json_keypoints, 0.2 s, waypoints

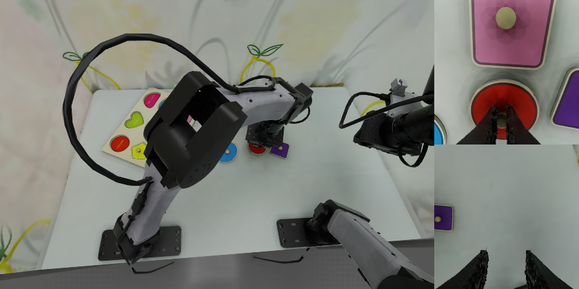R 179 -318 183, 34 -14 -93, -38 -93 0, 33. L 266 -112 22, 13 0 -99, -26 -96 -4, 10. Camera -29 58 578, 47 -6 -88, -6 -100 4
{"right": {"points": [138.2, -301.9, 294.5, 189.2, -293.5, 183.0, 169.2, -342.8, 182.8]}, "left": {"points": [249.8, -111.8, 141.2, 262.0, -126.0, 21.8, 269.8, -97.3, 22.9]}}

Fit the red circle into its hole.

{"right": {"points": [138.3, -301.9, 294.7, 189.5, -292.8, 183.1, 169.1, -343.1, 182.9]}, "left": {"points": [246.2, -102.4, 193.4, 261.9, -115.0, 74.7, 266.9, -95.7, 75.0]}}
